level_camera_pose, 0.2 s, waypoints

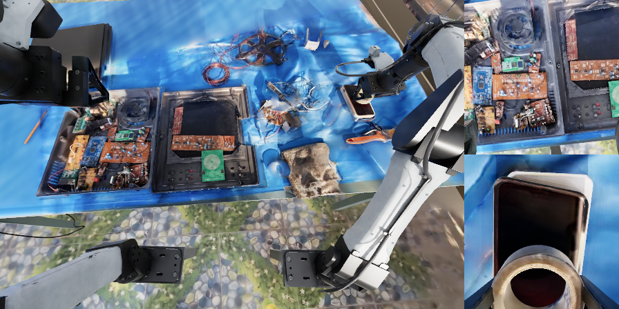R 427 491 434, -3 97 26, 99 -1 14, 54. L -267 246 225, 1 89 45, 100 1 -4, 98. Camera 547, -1 91 42, 100 1 0
R607623359497597526599499514054 L433561306501589545600501496098

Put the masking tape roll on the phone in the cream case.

R606623358498596527599498514014 L433562306502589545600500496098
